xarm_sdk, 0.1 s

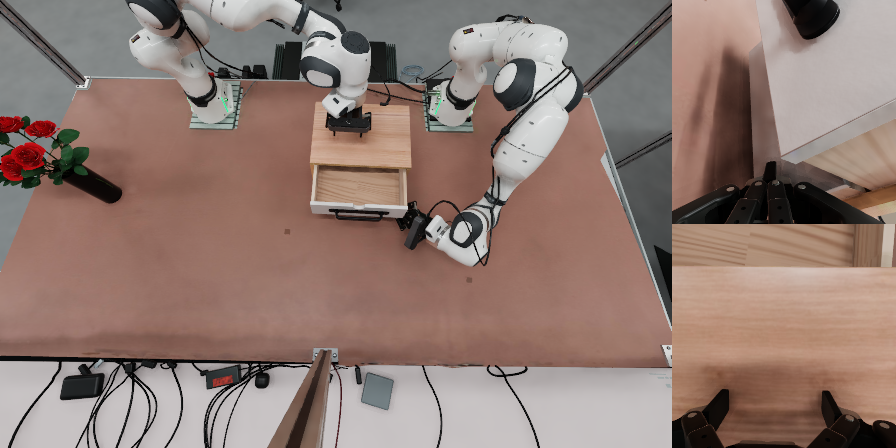R 255 64 208, 1 -1 -100, -5 -100 1, 89. L 462 241 52, -64 -69 -33, -60 17 78, 0. Camera 874 30 1050, -32 0 -95, -1 100 0
right.set_servo_cartesian([254.9, 64.4, 207.6, 179.2, -0.5, -2.9])
right.set_gripper_position(849)
left.set_servo_cartesian([461.9, 240.9, 52.0, 113.1, -31.7, -55.3])
left.set_gripper_position(0)

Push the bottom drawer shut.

right.set_servo_cartesian([253.2, 65.3, 177.6, 179.7, 0.1, -3.2])
right.set_gripper_position(846)
left.set_servo_cartesian([412.2, 255.1, 60.2, 113.8, -32.7, -56.8])
left.set_gripper_position(1)
